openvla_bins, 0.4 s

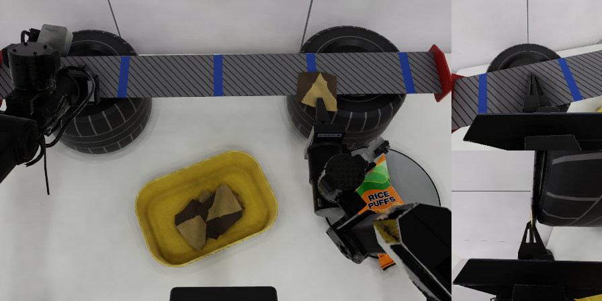R 164 -79 798, 0 -91 42, 0 42 91, 0. L -253 -145 820, 15 -52 84, 98 16 -8, 0. Camera 851, 0 -42 -91

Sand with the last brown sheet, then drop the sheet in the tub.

127 126 109 128 128 128 0 128 128 128 129 129 129 0
